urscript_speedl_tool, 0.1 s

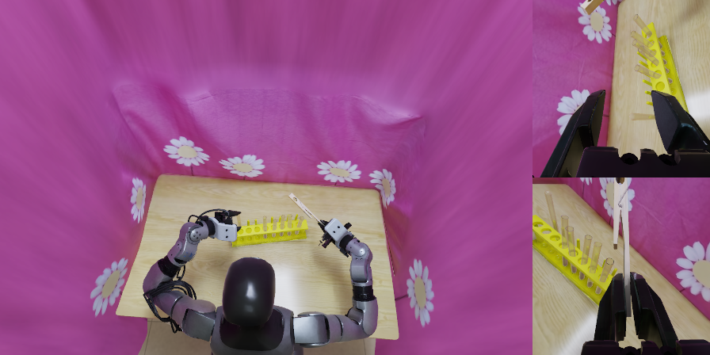R 200 950 423, -56 39 74, 70 -25 67, 5. L -80 913 415, 73 52 45, -2 67 -74, 44. Camera 1172, 1 84 54, 100 -1 0

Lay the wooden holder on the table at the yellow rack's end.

speedl(in_tool([0.147, -0.102, 0.172, 0.50, 0.03, -1.21]), a=5) # right
rq_move(255) # right
speedl(in_tool([0.000, 0.000, 0.000, 0.00, 0.00, 0.00]), a=5) # left
rq_move(114) # left
